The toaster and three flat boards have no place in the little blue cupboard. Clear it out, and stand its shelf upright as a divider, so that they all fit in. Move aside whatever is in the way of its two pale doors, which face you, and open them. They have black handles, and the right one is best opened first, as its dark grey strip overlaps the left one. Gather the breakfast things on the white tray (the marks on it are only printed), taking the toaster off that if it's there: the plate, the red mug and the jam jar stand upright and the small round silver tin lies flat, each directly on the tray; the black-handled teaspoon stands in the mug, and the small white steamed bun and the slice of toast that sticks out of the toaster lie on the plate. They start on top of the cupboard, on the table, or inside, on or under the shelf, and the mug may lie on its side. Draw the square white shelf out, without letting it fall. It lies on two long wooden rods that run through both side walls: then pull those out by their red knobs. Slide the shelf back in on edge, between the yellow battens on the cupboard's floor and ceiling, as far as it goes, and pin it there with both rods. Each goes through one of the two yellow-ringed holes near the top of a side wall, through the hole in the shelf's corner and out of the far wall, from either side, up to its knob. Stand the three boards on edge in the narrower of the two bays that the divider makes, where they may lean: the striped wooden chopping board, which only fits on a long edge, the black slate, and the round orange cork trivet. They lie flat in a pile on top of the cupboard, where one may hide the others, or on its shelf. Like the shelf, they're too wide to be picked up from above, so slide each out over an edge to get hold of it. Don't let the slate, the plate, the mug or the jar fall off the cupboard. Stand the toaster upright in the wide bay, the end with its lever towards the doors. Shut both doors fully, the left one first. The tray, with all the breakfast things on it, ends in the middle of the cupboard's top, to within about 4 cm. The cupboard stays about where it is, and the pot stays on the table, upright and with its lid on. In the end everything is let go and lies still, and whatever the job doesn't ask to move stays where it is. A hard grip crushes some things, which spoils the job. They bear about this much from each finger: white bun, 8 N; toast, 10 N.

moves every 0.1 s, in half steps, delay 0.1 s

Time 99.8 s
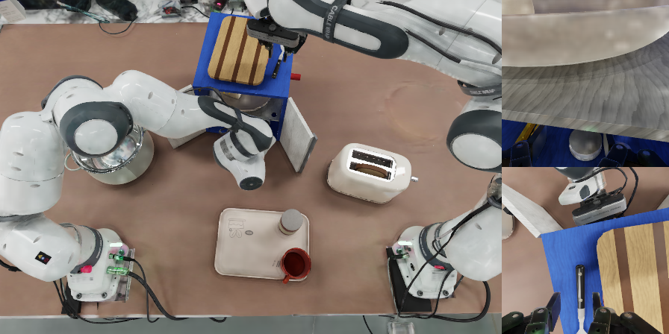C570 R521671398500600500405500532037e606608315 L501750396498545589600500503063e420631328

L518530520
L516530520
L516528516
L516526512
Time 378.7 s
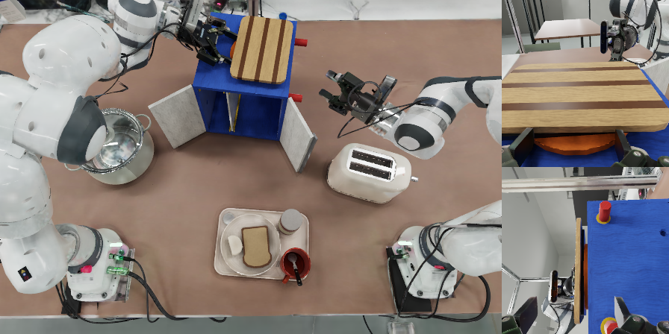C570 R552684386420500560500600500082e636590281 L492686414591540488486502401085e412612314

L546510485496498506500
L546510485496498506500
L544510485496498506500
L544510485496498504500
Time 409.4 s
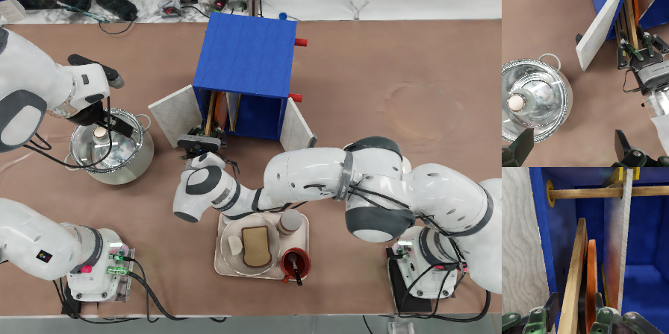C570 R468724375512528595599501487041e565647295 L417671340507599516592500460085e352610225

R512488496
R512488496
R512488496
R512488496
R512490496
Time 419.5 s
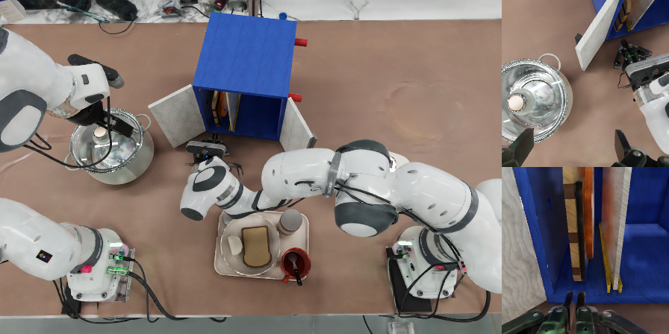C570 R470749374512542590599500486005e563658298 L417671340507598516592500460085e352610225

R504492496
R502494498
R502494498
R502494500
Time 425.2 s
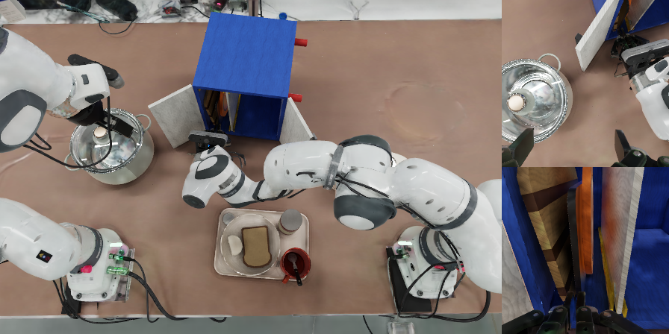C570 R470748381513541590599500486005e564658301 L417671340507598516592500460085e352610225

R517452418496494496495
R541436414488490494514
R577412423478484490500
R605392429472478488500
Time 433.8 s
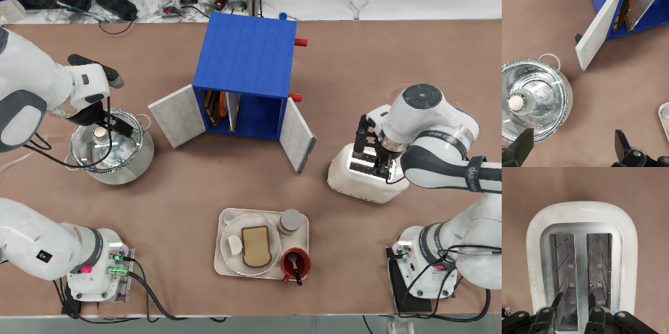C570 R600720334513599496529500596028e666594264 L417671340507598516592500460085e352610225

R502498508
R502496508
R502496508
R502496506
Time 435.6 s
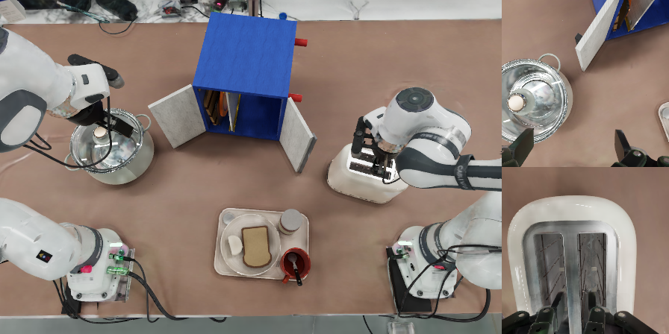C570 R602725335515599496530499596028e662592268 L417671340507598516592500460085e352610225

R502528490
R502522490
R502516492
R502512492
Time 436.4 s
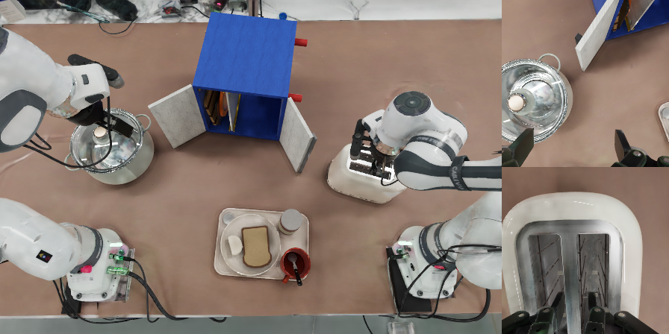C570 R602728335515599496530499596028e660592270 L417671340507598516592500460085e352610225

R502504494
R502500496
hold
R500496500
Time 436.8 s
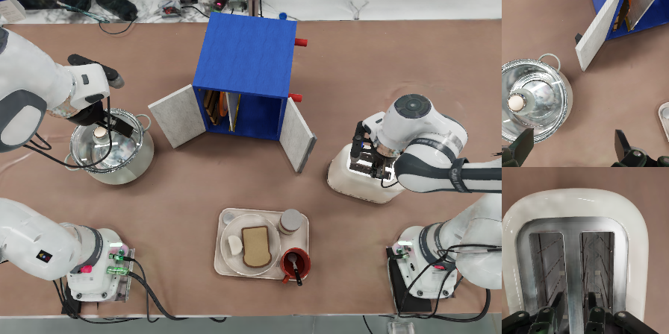C570 R602729334514599496530499596028e660592269 L417671340507598516592500460085e352610225

R500496500
R498496500
R498496498
R498496498
R500496498
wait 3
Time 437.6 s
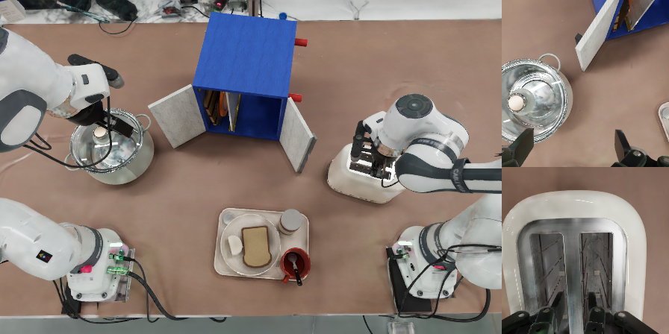C570 R602729335513599497530499595028e660592269 L417671340507598516592500460085e352610225

R502500498498500500473
R502500500498500500473
R502500500498500500473
R500500500498500500485
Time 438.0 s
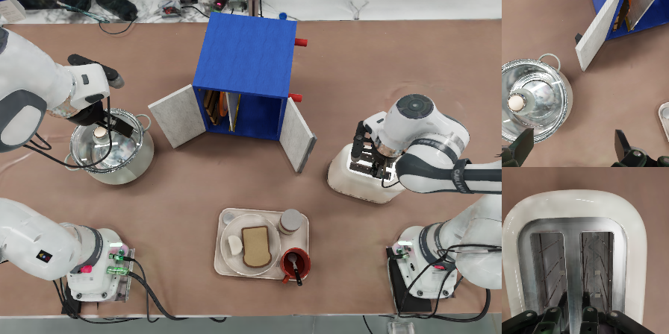C570 R602729334513599497530499595016e661592269 L417671340507598516592500460085e352610225

R500500500498500500485
R500500498498500500485
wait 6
R500474498
R500450498
R496424500
R486402508
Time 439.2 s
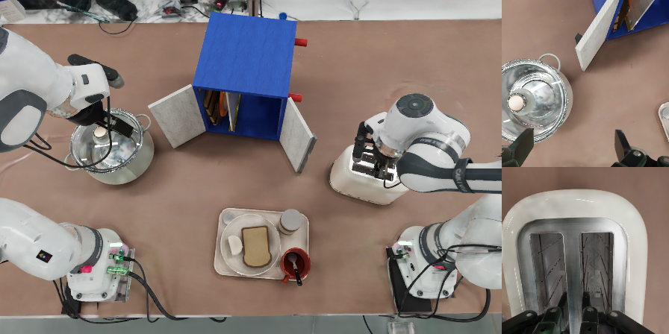C570 R605727333517598494530501595016e663593267 L417671340507598516592500460085e352610225

R476412514506498508490
R472430516508498508490
R472454514506498508490
R474468512506498506490
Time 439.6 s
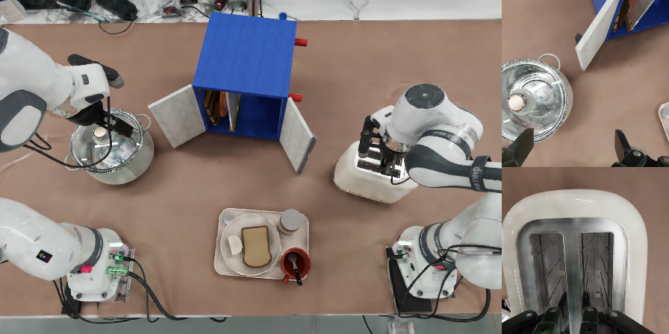C570 R605719333515599494530501595016e668595263 L417671340507598516592500460085e352610225

R476474512504498504490
R476474512
R478476512
R484478512
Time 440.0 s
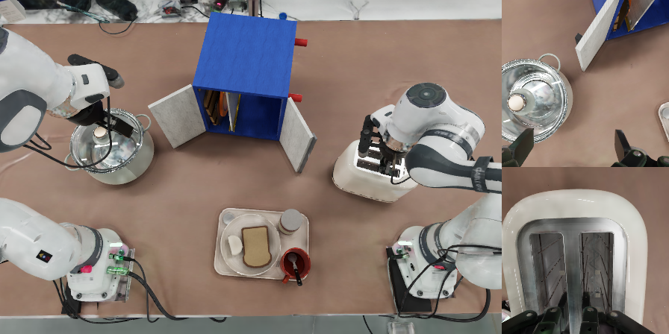C570 R603718333514599495529500596016e669596262 L417671340507598516592500460085e352610225

R490486506
R498494502
hold
R502502496
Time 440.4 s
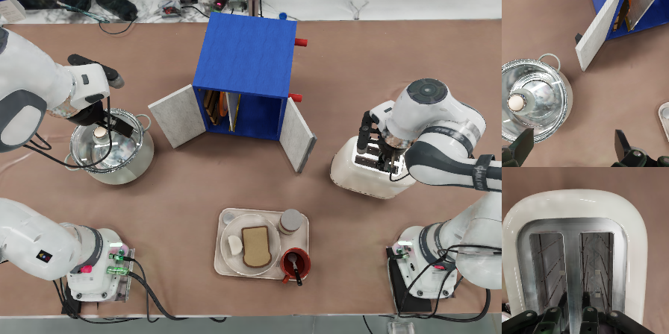C570 R602716335514599497529499596016e669596262 L417671340507598516592500460085e352610225

hold
hold
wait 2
R486460484500506500490
R472418472502512500490
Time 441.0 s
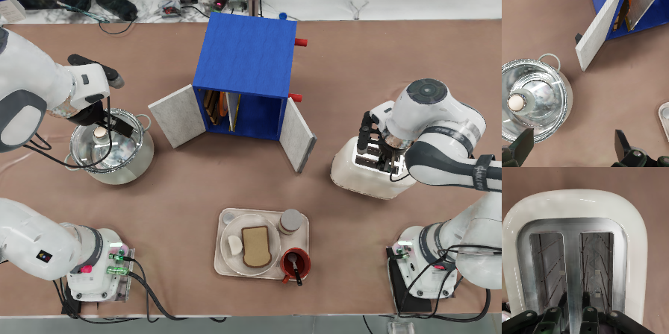C570 R602716334514599496529500596016e670596261 L417671340507598516592500460085e352610225

R460380462502516500490
R452356461506520500490
R450350461506522500490
R452352461506522498490
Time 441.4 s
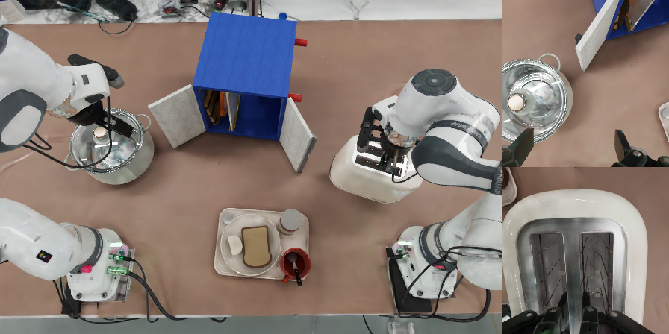C570 R596697327513599494536501593016e675600257 L417671340507598516592500460085e352610225

R452358463506522498490
R450362467506524496490
R446364469504524496490e468484498
R444364471504524496490
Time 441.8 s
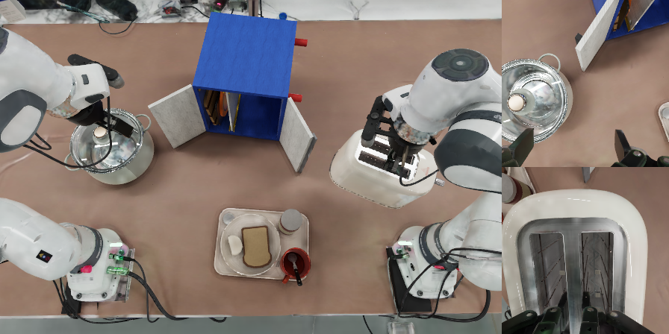C570 R590676318513599495543499590016e679602253 L417671340507598516592500460085e352610225

R436364477504526496490
R430366483502528494490
R410374495500530494490
R392382507498532494490
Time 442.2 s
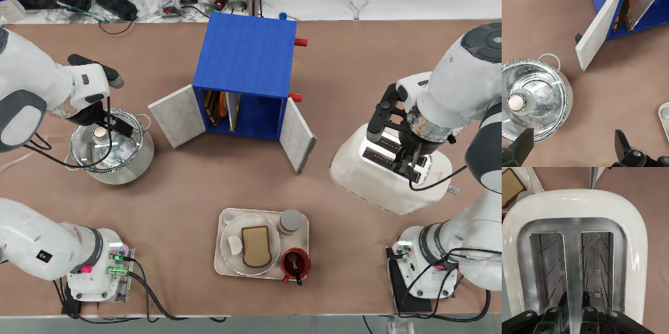C570 R584655310511599495552498586016e675601253 L417671340507598516592500460085e352610225

R366400526498534494490
R350414540496536494490
R377448547496530492490
R383470555494526492490
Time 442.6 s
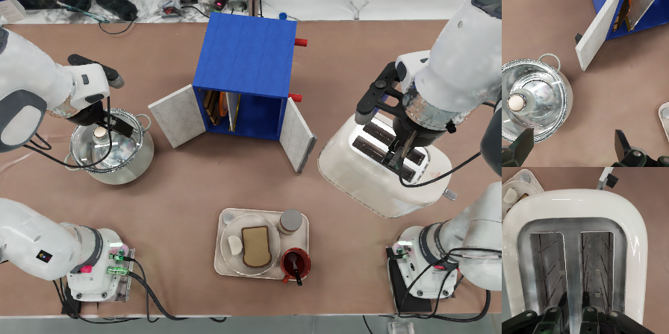C570 R569639308509599494561499579016e665595258 L417671340507598516592500460085e352610225

R389482559494526494490
R385484559494528496490
R407488553496524496490
R403494555496524496490
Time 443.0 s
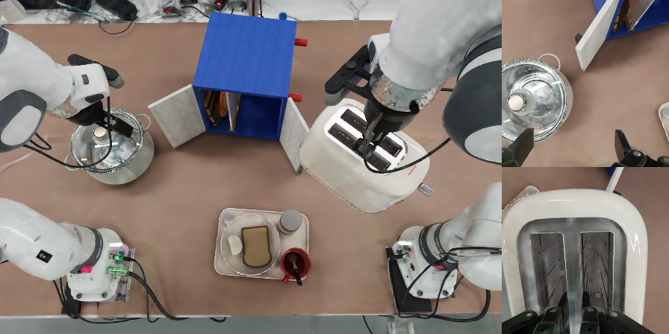C570 R557635311510599492567500574016e654591264 L417671340507598516592500460085e352610225

R397500559496526498490
R385504563496528498490
R401510559496524498490
R395518565496526498490
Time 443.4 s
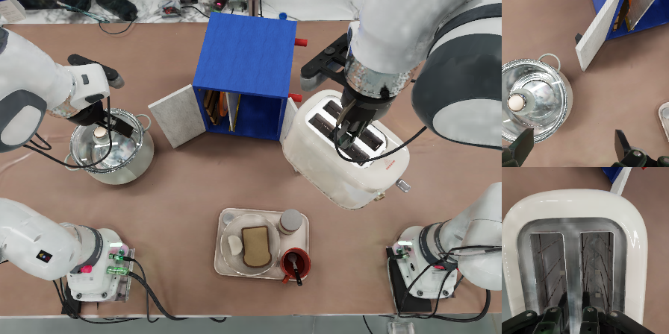C570 R547633313509599490572500569016e645590270 L417671340507598516592500460085e352610225

R391526567496530498490
R381532571496532500490
R397532565498528500490
R395544567498530500490
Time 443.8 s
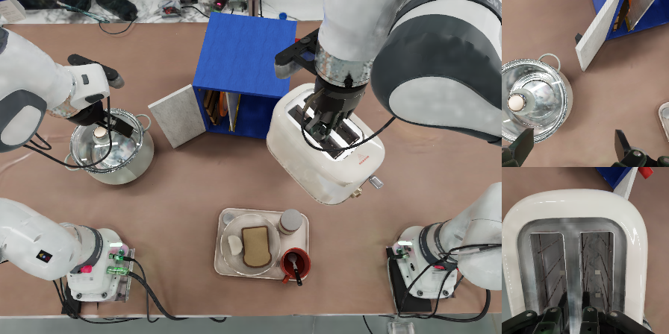C570 R537634317508599488578501562016e636590275 L417671340507598516592500460085e352610225

R395554567498534500490
R389562569498538502490
R407556563498530502490
R411568561498532500490
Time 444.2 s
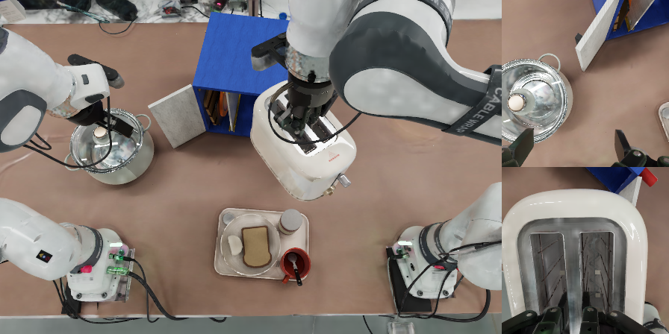C570 R526638321506599488585502553016e628590280 L417671340507598516592500460085e352610225

R415578561498536500490
R411590563498542500490
R425578557498534500490
R433590553498534500490
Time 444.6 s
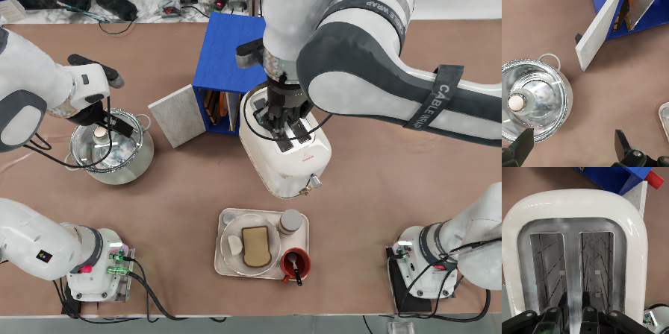C570 R518646324504599487591502542016e623592283 L417671340507598516592500460085e352610225

R437598551498536500490
R437610551498540500490
R451598545498534500490
R457608544498534498490
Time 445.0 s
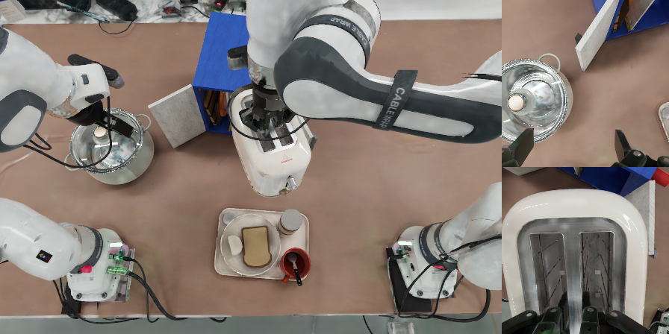C570 R512654328502599486595502530016e618593286 L417671340507598516592500460085e352610225

R462614542498536498490
R462624542498540498490
R468606538498532498490
R470610538498534498490
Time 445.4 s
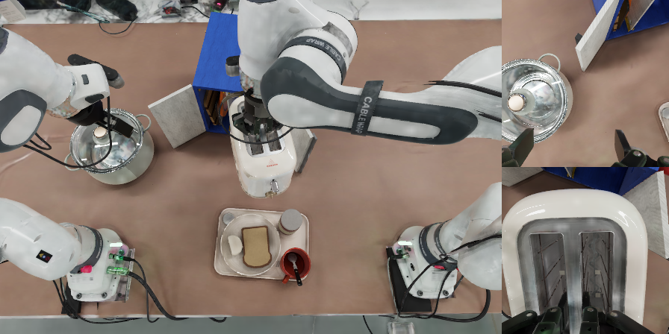C570 R508666330502599486598501518016e616594288 L417671340507598516592500460085e352610225

R470614538500536498490
R468620540500538498490
R474608536500532498490
R476602534500528498490
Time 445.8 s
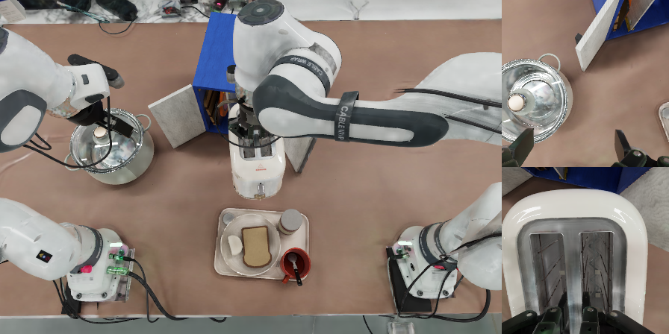C570 R505676331500599486600501506016e613595290 L417671340507598516592500460085e352610225

R480592534500526498490
R480584532500526498490
R484578530500524498490
R486574530500522498490
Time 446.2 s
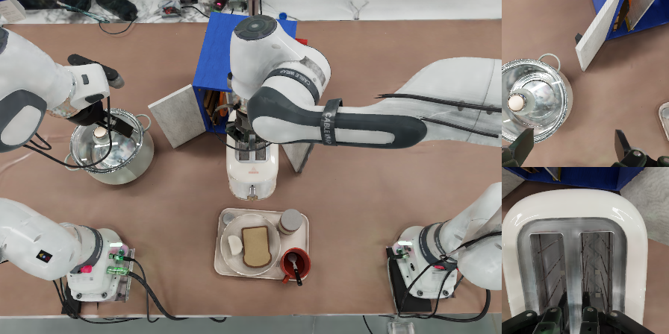C570 R502683333500599486600500498016e611597291 L417671340507598516592500460085e352610225

R488570528500520498490
R488566528500518498490
R490564528500518498490
R490564528502518500490
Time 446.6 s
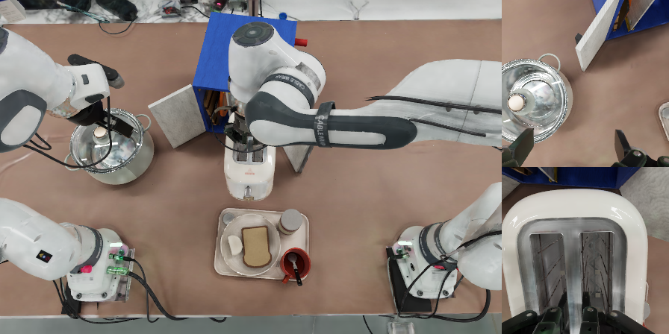C570 R501687333499599485600500494016e609597292 L417671340507598516592500460085e352610225

R490564528502518500490
R494558526500514498490e484514524
R496554524500512498490e486512524
R496548524500512498490
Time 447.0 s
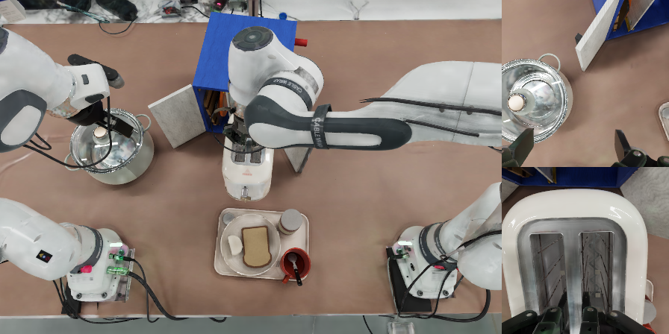C570 R500689333498599485600500491016e609598293 L417671340507598516592500460085e352610225

R498546528502512498490
R500544530502510498490
R500546532502510498490
R502542528502508498490
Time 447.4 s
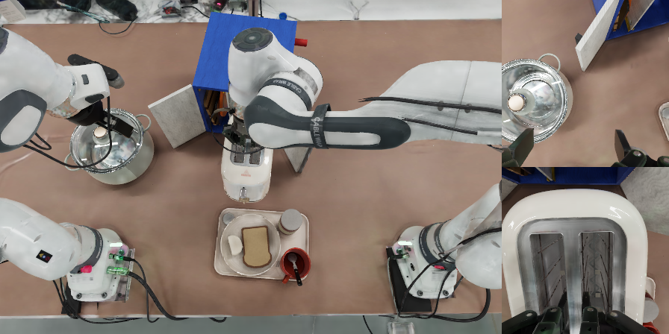C570 R500691334497599485599501488016e608598294 L417671340507598516592500460085e352610225

R502532522504504496490
R500516510
hold
R498488496
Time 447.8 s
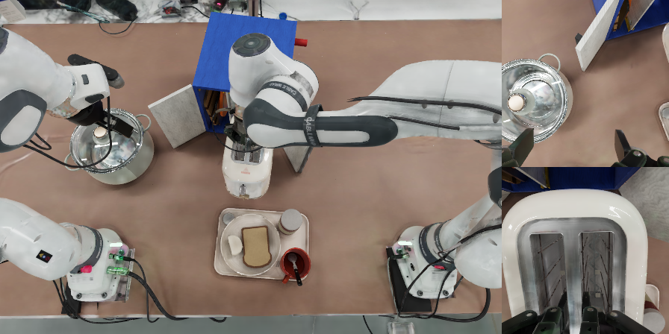C570 R500697337499599486599499486016e607600296 L417671340507598516592500460085e352610225

R498486498
R502486502
R504490502
R506492500
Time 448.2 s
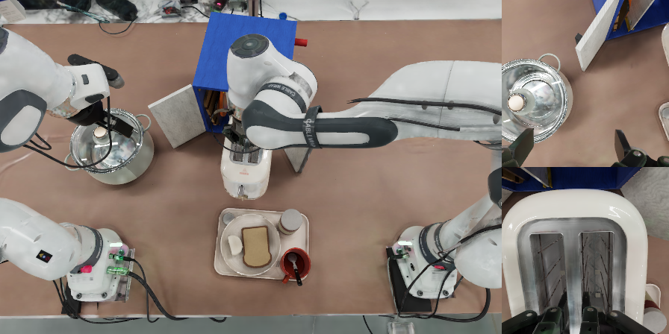C570 R499695337498599487599500486016e607599296 L417671340507598516592500460085e352610225

R506496500
R506500500
R506502500
R504502500
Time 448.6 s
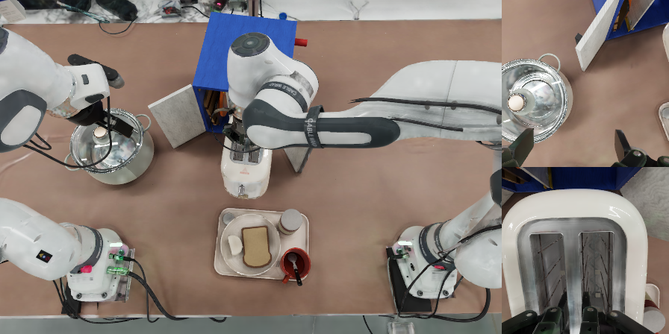C570 R500695336499599487599499487016e607599296 L417671340507598516592500460085e352610225

hold
hold
hold
hold
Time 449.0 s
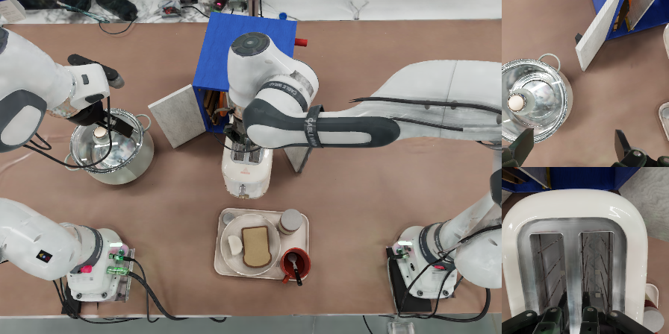C570 R500695337499599486599499486016e607599296 L417671340507598516592500460085e352610225

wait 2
R500520502
R500538506
R500556510
R498572512
R496580514
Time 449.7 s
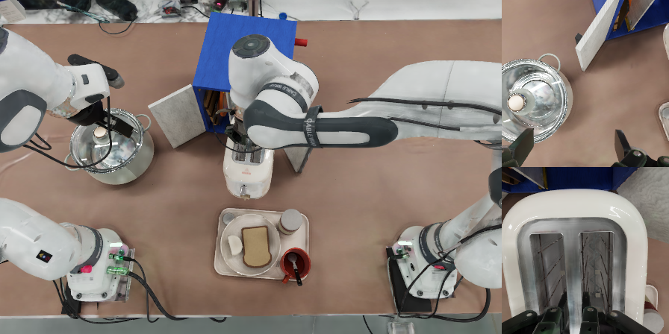C570 R501699337500599486599498485016e606600296 L417671340507598516592500460085e352610225

R494580516
R494578516
R496574516
R496568514
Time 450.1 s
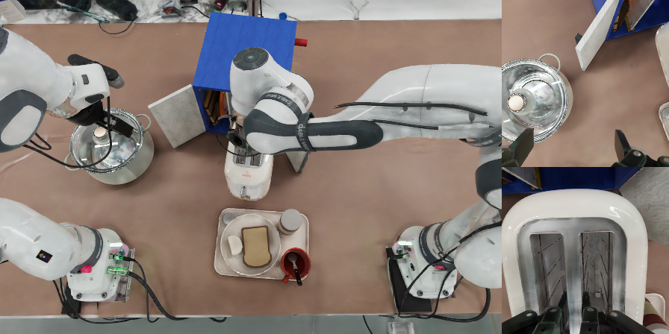C570 R501709339500599486599498485016e603602299 L417671340507598516592500460085e352610225

R498564512
R498560510
R498556510
R498554510
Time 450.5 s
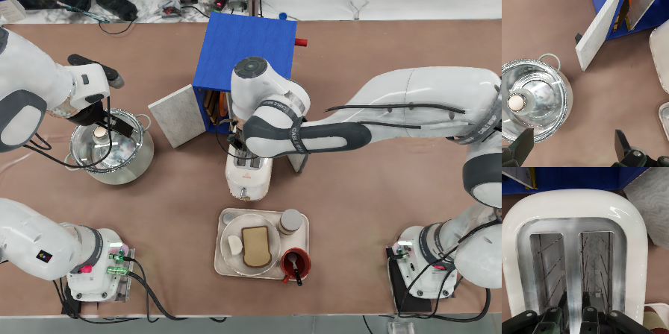C570 R501717341500599486599498485016e601604301 L417671340507598516592500460085e352610225

R498550510
R500542508
R500538504
R500534502
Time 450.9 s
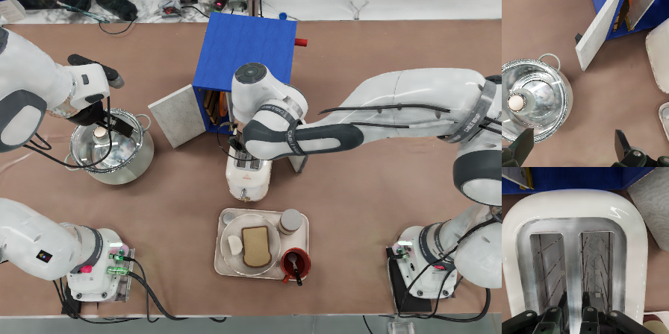C570 R501722342500599486599498485016e599606302 L417671340507598516592500460085e352610225

R500532502
R500530500
R500532500
R500530500
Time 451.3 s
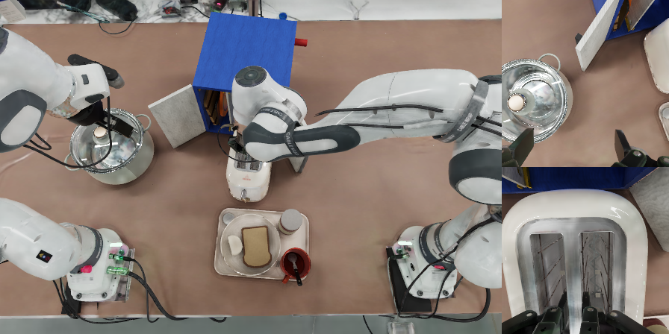C570 R501725342500599486599498485016e598607303 L417671340507598516592500460085e352610225

R500528500
R500522500
R500518500
R500514500500496504514
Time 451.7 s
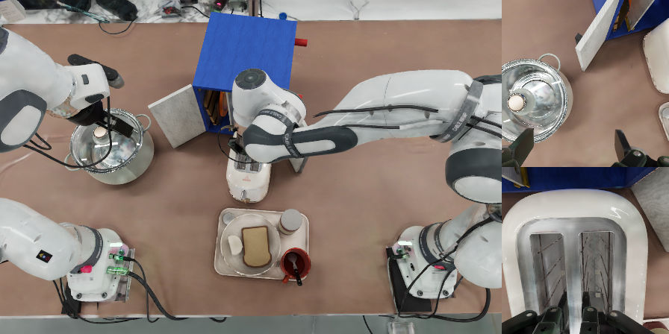C570 R501727342500599486599498485016e598607304 L417671340507598516592500460085e352610225

R500514500500496504512
R502512500500498502512
R504512498498498502506
R508514494
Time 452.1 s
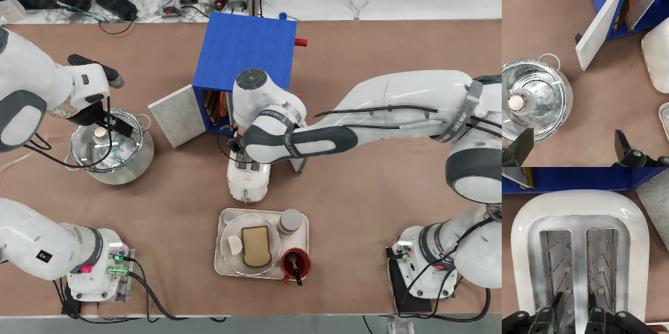C570 R500727343498599487599500486028e598607304 L417671340507598516592500460085e352610225

R508516494
R508516494
R506512496
R502508496
